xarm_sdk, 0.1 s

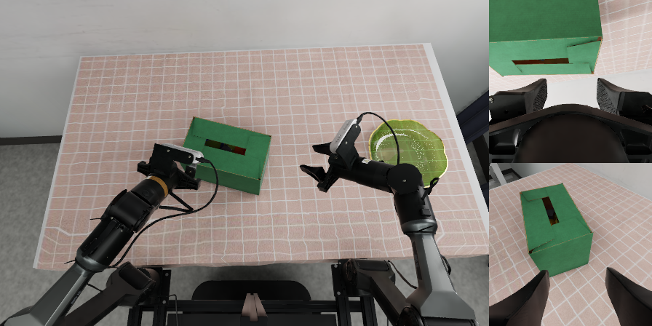R 269 -162 239, 48 66 -57, 81 -59 0, 57. L 265 155 256, 67 -23 -70, 35 94 2, 57. Camera -6 1 915, 37 0 -93, -4 -100 -2
right.set_servo_cartesian([268.9, -162.5, 239.3, 179.9, -55.1, 54.1])
right.set_gripper_position(482)
left.set_servo_cartesian([264.6, 155.5, 256.1, 178.5, 45.2, 158.7])
left.set_gripper_position(483)

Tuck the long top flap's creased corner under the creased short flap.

right.set_servo_cartesian([268.8, -162.5, 239.2, 179.8, -55.2, 54.1])
right.set_gripper_position(483)
left.set_servo_cartesian([260.9, 158.8, 256.9, 179.2, 44.8, 159.4])
left.set_gripper_position(486)
